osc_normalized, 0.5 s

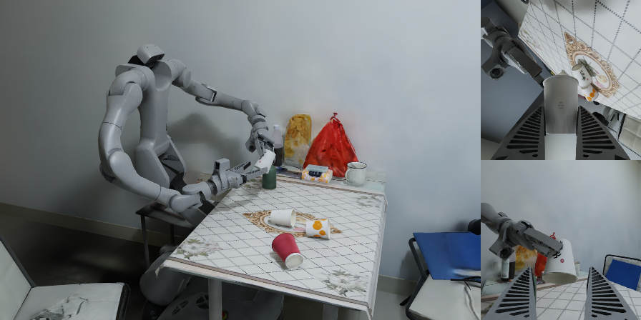R 447 60 186, 51 85 12, 85 -52 5, 101. L 476 117 212, 43 -85 -30, 61 52 -60, 59. Camera 1008 -1664 878, -33 88 -34, 94 35 0

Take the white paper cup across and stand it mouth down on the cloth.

[0.095, -0.372, -0.069, -0.330, -0.043, 0.080, -0.71, -0.027, -0.049, -0.072, 0.116, -0.072, -0.047, 0.09]
